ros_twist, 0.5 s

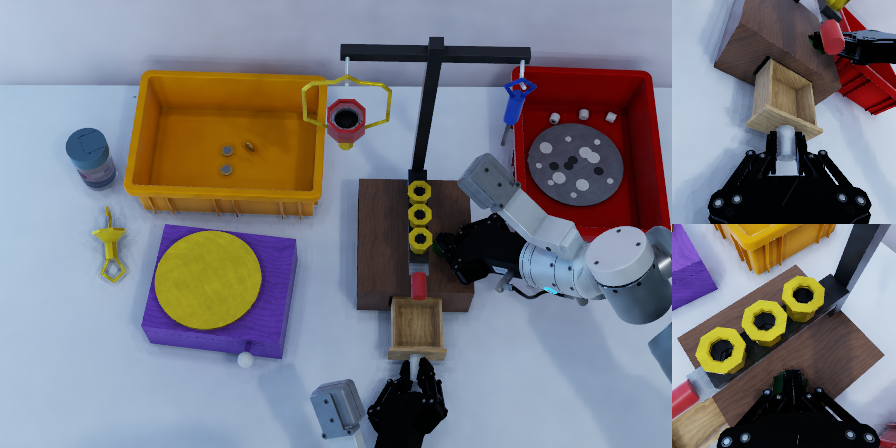R 566 -22 67, 43 61 -66, 82 -57 1, 0. L 418 10 33, 92 -23 -32, 0 -82 58, 17. Camera 97 94 1056, 44 1 -90, 3 -100 0

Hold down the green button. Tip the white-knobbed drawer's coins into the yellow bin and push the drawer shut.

right_twist: {linear: {x: 0.000, y: 0.000, z: 0.000}, angular: {x: 0.00, y: 0.00, z: 0.00}}
right_gripper: {position: 0.000}
left_twist: {linear: {x: 0.009, y: 0.003, z: 0.002}, angular: {x: 0.00, y: 0.00, z: 0.00}}
left_gripper: {position: 0.000}
